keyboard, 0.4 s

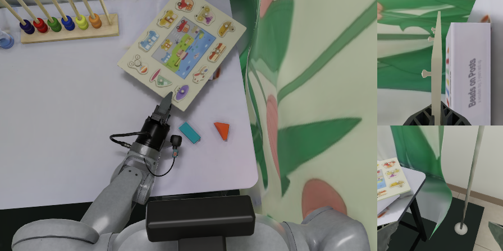R 381 681 288, -39 59 71, 89 2 46, 78. L -51 913 273, 36 4 93, -2 100 -3, 3. Camera 996, 0 98 20, 100 0 0

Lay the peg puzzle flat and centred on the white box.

L> f9 s1 k1 x3
